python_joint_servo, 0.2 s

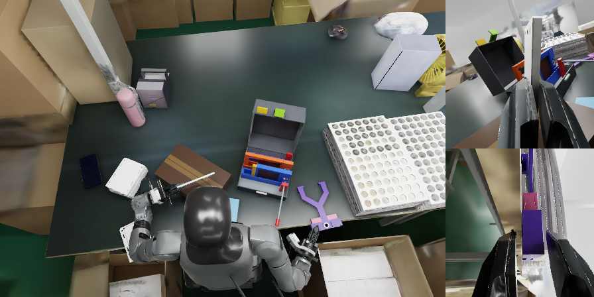R joints 23 -19 -13 47 -57 -20 -66, 81 -389 7, 85 -52 0, -1 -1 100, 24. L joints -9 44 -9 18 -55 -44 -80, 231 130 166, 24 -94 25, -88 -32 -34, 6. Camera -131 -30 1120, 47 0 -88, -5 -100 -2
right.servo_j([0.402, -0.334, -0.233, 0.812, -1.003, -0.344, -1.144])
right.gripper.move(0.024)
left.servo_j([-0.157, 0.776, -0.149, 0.309, -0.956, -0.769, -1.393])
left.gripper.move(0.006)

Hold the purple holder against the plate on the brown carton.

right.servo_j([0.389, -0.338, -0.238, 0.814, -0.997, -0.338, -1.130])
left.gripper.move(0.000)
